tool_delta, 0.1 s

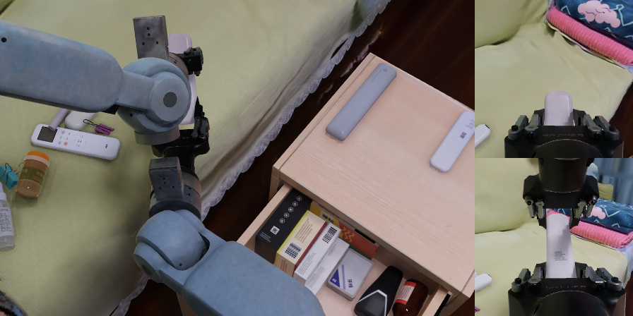R -91 841 597, 0 22 98, 100 -10 2, 43. L -99 797 670, 3 64 77, 100 -9 3, 43. Camera 958, 0 87 50, 100 0 0

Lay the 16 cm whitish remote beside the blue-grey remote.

R500500500500500500457 L500500500499500500525
